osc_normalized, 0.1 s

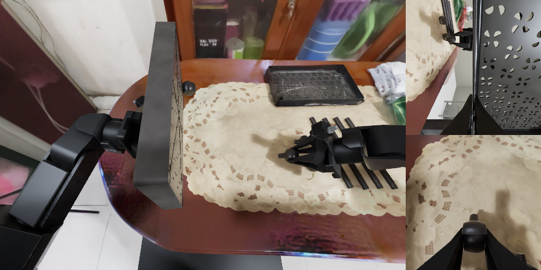R 404 -201 61, 18 70 -69, 97 -24 1, 25. L 398 92 152, -12 -99 -2, 0 -2 100, 2. Base. Camera 220 25 487, 50 1 -87, 1 -100 -1

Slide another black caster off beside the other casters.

[0.009, 0.008, -0.029, 0.005, -0.008, 0.001, 1.00, 0.000, 0.000, 0.000, 0.000, 0.000, 0.000, 1.00, 0.000, 0.000, 0.000]
